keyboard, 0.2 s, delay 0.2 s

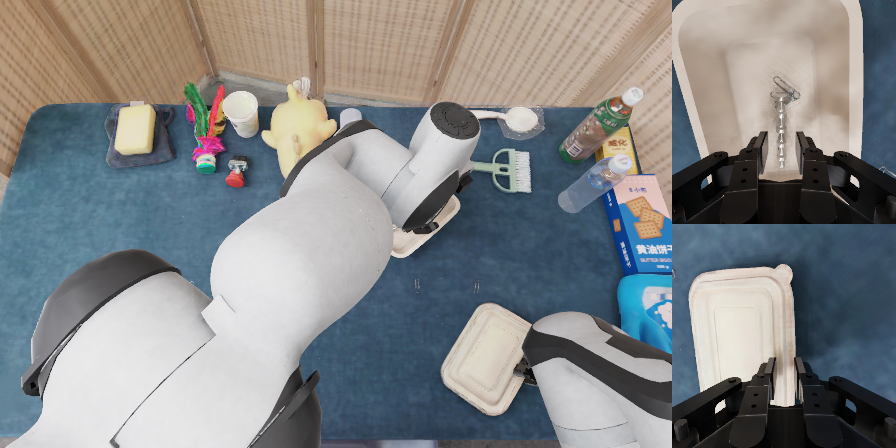R 347 790 17, -17 98 13, 79 21 -58, 16. L 144 798 314, -6 100 -4, 57 0 -82, 26. Camera 833, 1 93 36, 100 -1 0

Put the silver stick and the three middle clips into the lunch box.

R> x16 L> x1
